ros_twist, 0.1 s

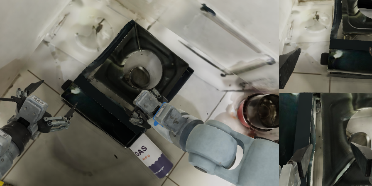R 352 -1 127, 29 50 -81, 89 -46 4, 62. L 334 189 179, 71 -32 -63, -41 -91 0, 101. Camera 289 53 869, 11 -9 -99, 17 -98 11

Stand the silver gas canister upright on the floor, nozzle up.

right_twist: {linear: {x: -0.109, y: -0.075, z: 0.050}, angular: {x: -0.05, y: -0.01, z: -0.01}}
right_gripper: {position: 0.082}
left_twist: {linear: {x: 0.000, y: 0.000, z: 0.000}, angular: {x: 0.00, y: 0.00, z: 0.00}}
left_gripper: {position: 0.101}
